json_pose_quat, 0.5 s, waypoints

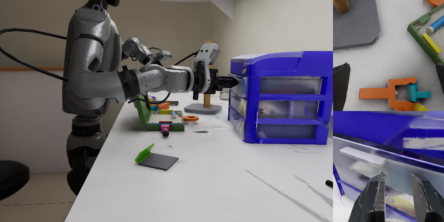R 345 -182 146, 94 33 -8, 33 -94 -1, 23. L 221 168 111, 49 -55 -68, -70 -71 8, 79. Camera 85 -795 208, 14 97 -21, 99 -14 0
{"right": {"position": [0.345, -0.182, 0.146], "rotation": [0.117, -0.725, -0.121, -0.667], "gripper": 0.023}, "left": {"position": [0.221, 0.168, 0.111], "rotation": [0.184, 0.853, -0.331, 0.358], "gripper": 0.079}}

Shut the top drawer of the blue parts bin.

{"right": {"position": [0.360, -0.188, 0.145], "rotation": [0.110, -0.727, -0.122, -0.666]}, "left": {"position": [0.208, 0.239, 0.079], "rotation": [0.113, 0.905, -0.229, 0.339]}}
